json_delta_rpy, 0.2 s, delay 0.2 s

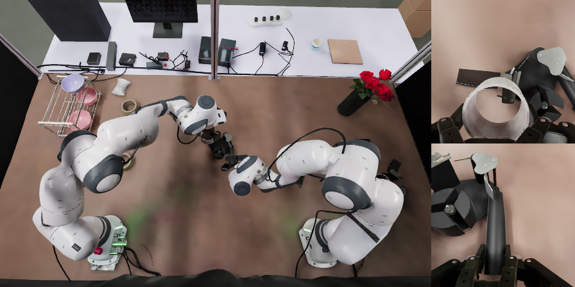R 357 -103 23, 56 2 -83, 4 -100 0, 32. L 490 40 114, 4 0 -100, -50 -87 -2, 85. Camera 3 3 1182, 38 -1 -92, 1 -100 1

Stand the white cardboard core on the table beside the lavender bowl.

{"right": {"position": {"x": -0.2, "y": 0.3, "z": 0.6}, "grip": 0.00}, "left": {"position": {"x": 27.2, "y": 53.3, "z": -1.8}, "rotation": {"roll": -0.2, "pitch": 0.0, "yaw": -4.6}, "grip": 0.51}}
